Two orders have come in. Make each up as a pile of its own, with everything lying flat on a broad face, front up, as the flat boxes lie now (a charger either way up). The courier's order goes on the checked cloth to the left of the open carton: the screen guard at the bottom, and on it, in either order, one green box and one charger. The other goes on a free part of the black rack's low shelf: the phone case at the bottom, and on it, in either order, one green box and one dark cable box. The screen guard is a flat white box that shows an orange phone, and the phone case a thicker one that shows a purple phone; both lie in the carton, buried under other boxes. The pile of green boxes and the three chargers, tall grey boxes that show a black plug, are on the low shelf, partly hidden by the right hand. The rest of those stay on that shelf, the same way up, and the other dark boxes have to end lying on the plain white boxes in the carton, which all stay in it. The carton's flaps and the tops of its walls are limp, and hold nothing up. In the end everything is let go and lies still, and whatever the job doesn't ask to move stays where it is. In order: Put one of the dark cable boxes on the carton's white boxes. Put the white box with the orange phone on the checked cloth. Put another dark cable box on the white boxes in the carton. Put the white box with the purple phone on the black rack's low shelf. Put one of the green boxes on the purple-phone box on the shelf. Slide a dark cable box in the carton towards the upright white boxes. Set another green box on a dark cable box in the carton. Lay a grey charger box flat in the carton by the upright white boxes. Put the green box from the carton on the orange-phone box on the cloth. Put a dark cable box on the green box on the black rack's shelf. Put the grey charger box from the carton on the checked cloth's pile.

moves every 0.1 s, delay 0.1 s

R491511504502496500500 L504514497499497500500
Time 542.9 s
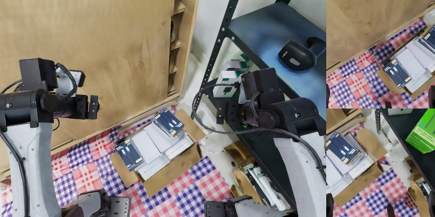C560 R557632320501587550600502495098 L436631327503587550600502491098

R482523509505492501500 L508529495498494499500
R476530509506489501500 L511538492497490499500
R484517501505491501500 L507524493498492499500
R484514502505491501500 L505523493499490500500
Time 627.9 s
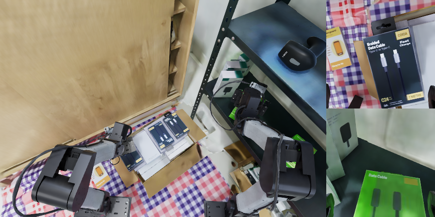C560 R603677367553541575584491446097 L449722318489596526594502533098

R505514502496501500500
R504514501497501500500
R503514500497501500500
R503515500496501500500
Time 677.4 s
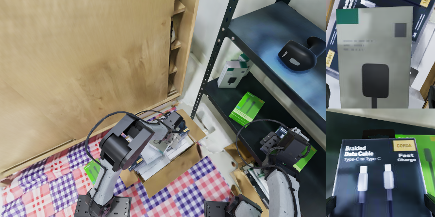C560 R623679310560561552565501424083 L506731341507595529582512443098

R523507482499503501490 L501504502
R527506479500504501490 L501502501
R519508484499502501490
R514513496
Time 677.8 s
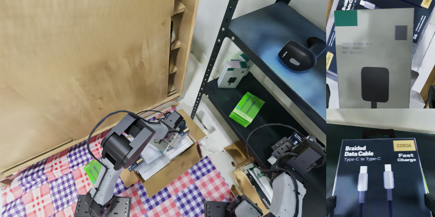C560 R631678303564560548559501419083 L506732341506595529582512443098

R512516505499497502490
R511519507498496503490
R510516506499497503490
R508512506499497502490
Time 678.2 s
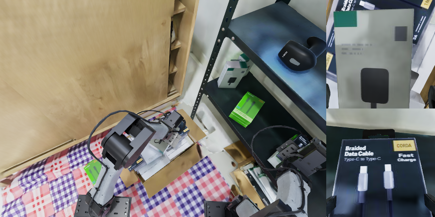C560 R637682303565560547559500419083 L507732341506595529582512443098

R507508507500497502490
R506506507
R507503507
R508502507
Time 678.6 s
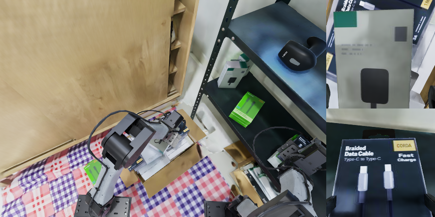C560 R639685304563562547560501420083 L507732341506595529582512443098

R508503507
R505502506
R502502505
R502500504
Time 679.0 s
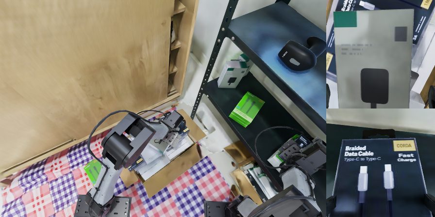C560 R641686304563562548560501420083 L507732341506595529582512443098

R502500504
R502500504
R501499504
R501500504
R501500504
R501500504
R501500503
R501500504
R501500503
R501500503
R501500503
R501499503
R501499502
R501500502
R501500502
R501500502
R501500502
R501500502
R499509501499500501490 L497504502
R497519499498500502490 L493509505500501500500
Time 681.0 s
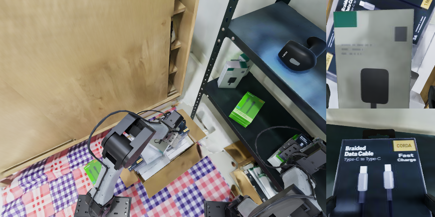C560 R641686305562561548561501420083 L507732341506595529582512443098

R497514499499500502516 L493512505
R496509499499500502516 L494513504
R494506498499500501512 L497513501
R494505497 L499514500
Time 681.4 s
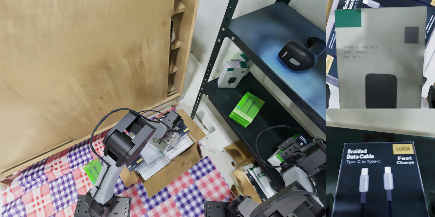C560 R642686306563560549561501420097 L505736343506595529581512443098

R492498496500500501500 L497511501
R491490495500499500500 L494508502
R484484490500499501500 L495506503
R480482486499500501500 L497506501501501500500
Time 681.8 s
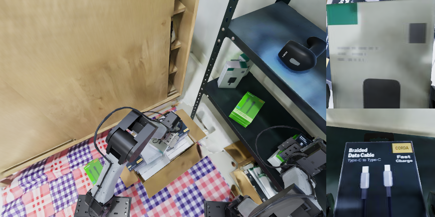C560 R641685305563561549561501420098 L504739344507596529581512443098

R480483485 L498509500
R482486487 L497511499
R483493488 L497511498
R484500488 L497509498
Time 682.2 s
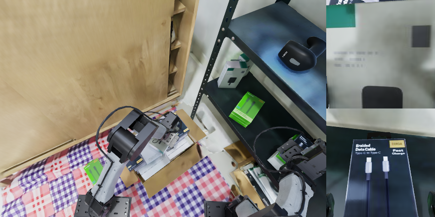C560 R636678301563560549561501420098 L505742344507595529581511442098

R485505489 L497507499
R485509490498499503500 L497505500
R485512490498499504500 L497505499
R485513490498500504500 L497505500
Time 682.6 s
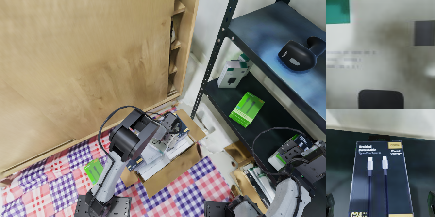C560 R633674298564558550561501421098 L504744344507595529581511442098

R486514490497500504500 L497505500
R486515490497500504500 L497505500
R488517492497500504500 L497503500
R490517493497500504500 L497502500
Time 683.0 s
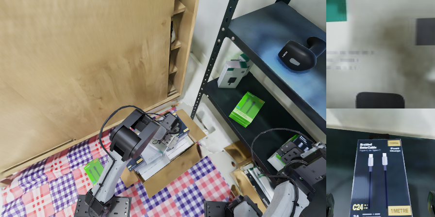C560 R631672297565558550561501421098 L504745344507596529581511442098

R491519494497500504500 L498501501
R491519494497500504500 L498501500
R491519494497500504500 L498501501
R492518495497500504500 L498501500
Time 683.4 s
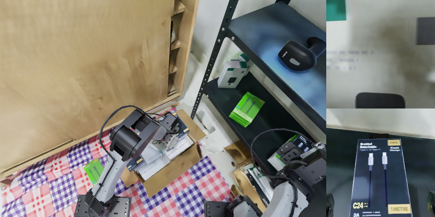C560 R631672297564558550561501421098 L504745344507596529581511442098

R492518495497500504500 L498501500
R492518495497500504500 L498501501
R492518495497500504500 L498501501
R492518495497500504500 L498501500
R492518495497500504500 L498501501
R493514496498499504500 L498501501
R496508498 L498501501
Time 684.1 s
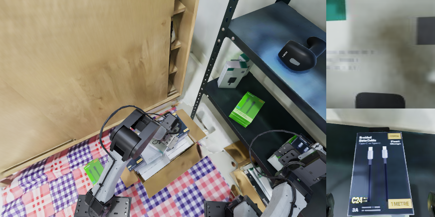C560 R630675296563560549561501421098 L504745344507596529581511442098

R497504500 L498501501
R498503499 L498501501
R498503499 L498501500
R499502499 L498501500
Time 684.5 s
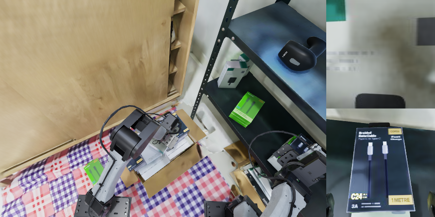C560 R629676296562561549561501421098 L504745344508595529580511442098

R499502499 L498501499
R499502499 L498501499
R499502499 L498501499
R499502499 L498501499
R499502499 L498500499
R499502499 L498500499
R499502499 L498501499
R499502499 L498500499
L498500499
L498501499
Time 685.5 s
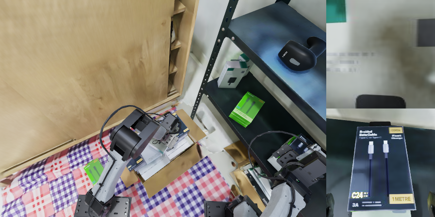C560 R629677296562561549561502421098 L504745344508595529581511442098

L498501499
L498500499
L498500499500499500470
L498500499500499500470
L498500498500499500478
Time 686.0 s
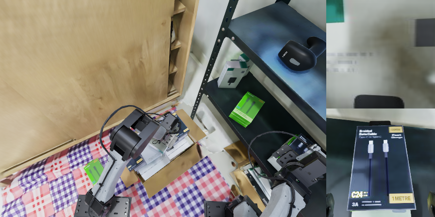C560 R629677295562561549561502421098 L504745344508595529581511442090

L498501498499499500478
L498501498499499500478
L501492502501499499490
L504484506503499498490
L505478508503499498490
L506472510503499498490
L503464508502499498490
L501456508503498498490
L491455506505495496490
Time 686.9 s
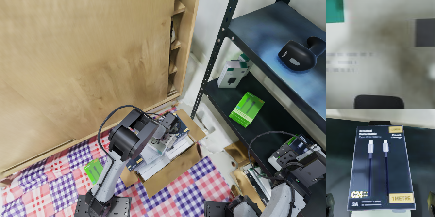C560 R629677295562561549561502421098 L502743343505596526581511442090

L481458501505492496490
L469466491503490497490
L473476489502491497490
L473477488502490497490
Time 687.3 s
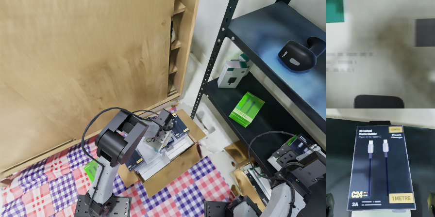C560 R629677295562561549561502421098 L493734342504596528585511449090

L472475488503489497490
L468473487503488497490
L475476491504490497490
L474480490503490497490
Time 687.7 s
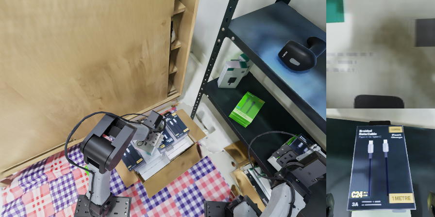C560 R629677295562561549561502421098 L484730338503596528589510457090

L470483486503489497490
L464484483502488497490
L474485487503490497490
L475488487503491497490
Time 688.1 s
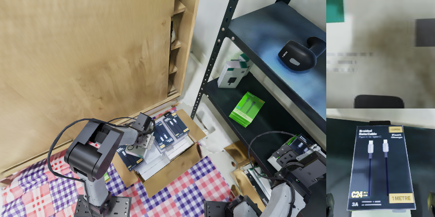C560 R629677295562561549561502421098 L472727333500596528594510467090

L473492485503490497490
L466494480502488497490
L474494484502491497490
L475496484502491497490
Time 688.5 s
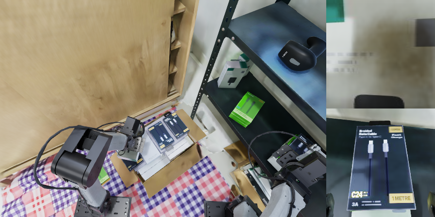C560 R629677295562561549561502421098 L461727328497596528597509478090

L474498484502491497490
L469501479502490497490
L476500483502493497490
L478502482501495498490
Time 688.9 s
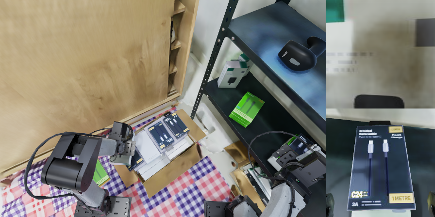C560 R629677295562561549561502421098 L450728322495596528599508491090

L477505481501495497490
L472508477500493497490
L479506480499495498490
L480505481500496498490
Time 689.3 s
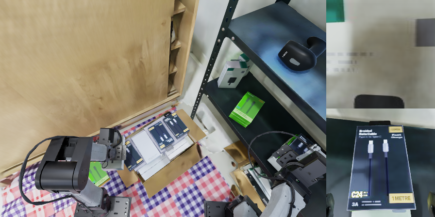C560 R629677295562561549561502421098 L439731316494596527600506501090

L477506480501495498490
L471509475500493497490
L480508479499496497490
L480508482500497497490
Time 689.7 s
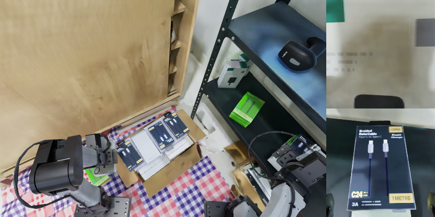C560 R629677295562561549561502421098 L429733310492596527599505513090

L476507485502497498490
L470509483502495498490
L482507486500498498490
L486512486500498497490
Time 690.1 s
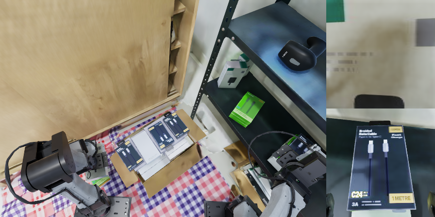C560 R629677295562561549561502421098 L417736306489596527597504524090

L483517488501496498490
L477523485500492498490
L484517490500495498490
L487521499502495500490
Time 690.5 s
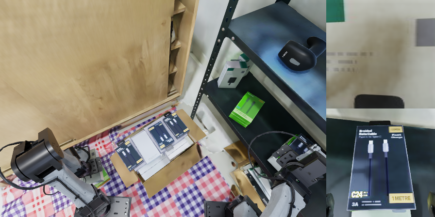C560 R629677295562561549561502421098 L410743299488596524594503533090

L489528505503495501490
L491537503501492500490
L496527499499492498490
L497527501499490499490
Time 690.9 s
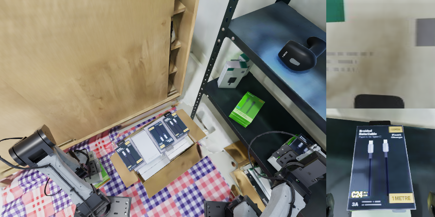C560 R629677295562561549561502421098 L406754300486596525593504537090

L495530505500489502490
L496539505499488502490
L500530501498490501490
L500529502498489501490
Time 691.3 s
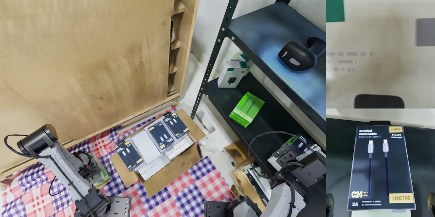C560 R629677295562561549561502421098 L403766301482596524588505546090

L497530504499488502490
L497532504499488502490
L498527503499489503490
L499516502499492502490
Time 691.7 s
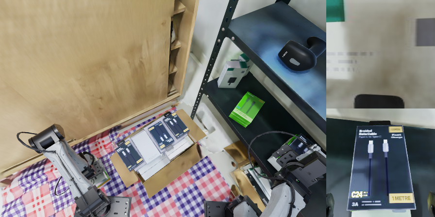C560 R629677295562561549561502421098 L403777302479596520583506555090

L498513503499495502490
L496511505500497502490
L498511505
L499509504
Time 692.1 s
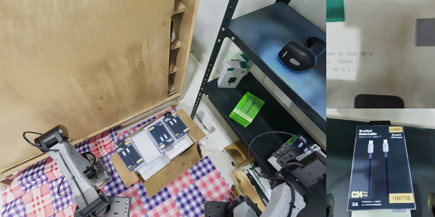C560 R629677295562561549561502421098 L402783302477595519580508559090

L499507504
L499507504
L500506504
L500506503
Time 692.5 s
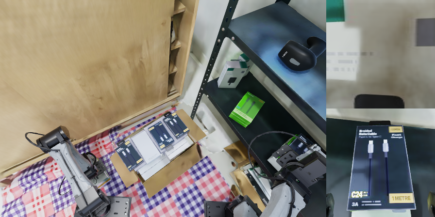C560 R629677295562561549561502421098 L401786303477595519580508559090

L500504504
L501502503
L501500502
L502499501
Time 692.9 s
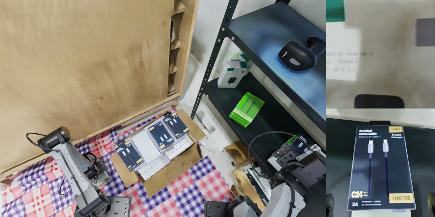C560 R629677295562561549561502421098 L400788304476595519580508559090

L502499501
L502499501
L502499501
L502499501
L502499501
L502499502
L502498502
L501498501
L501498501
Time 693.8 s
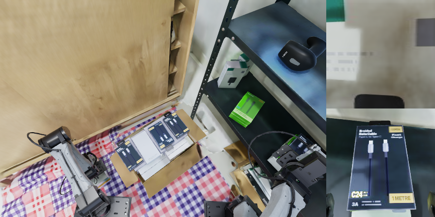C560 R629677295562561549561502421098 L401788304476595519580508559090

L501498501
L501502501
L501506501
L501505501499501500514
L502502500499501500510
L502501501500501500508
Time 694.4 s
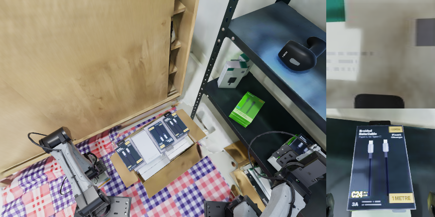C560 R629677295562561549561502421098 L400789304476595519580508559094

L502500500
L502500500
hold
L502497500
L502494500
L502487500
L503479500
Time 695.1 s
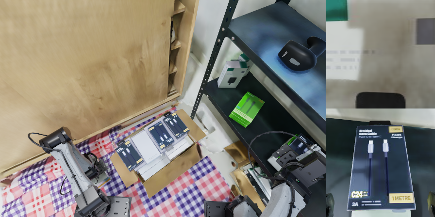C560 R629677295562561549561502421098 L401789303476595519580508559098

L501465501
L498455505
L497445506
L498440505
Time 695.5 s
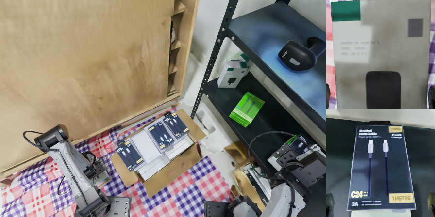C560 R629677295562561549561502421098 L401778303477596518580508559098

L498457505
L498476505
L502491500
L505494497
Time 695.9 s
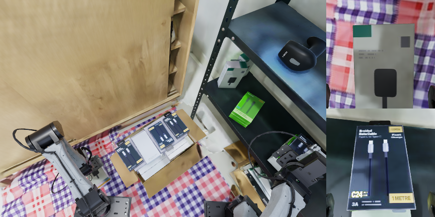C560 R629677295562561549561502421098 L400768304476595520580508559098

L504494499
L503494499
L503494499
L503494500
L503494500
L503494499
L503494500
L503494499
L502494500
L503494500
L503494500
L502494500
L503494500
L503494500
L503494500
L502494500
L502494500
L502494501
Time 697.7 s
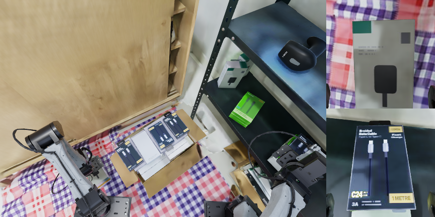C560 R629677295562561549561502421098 L401768304476595519580508559098

L501494501
L501494501
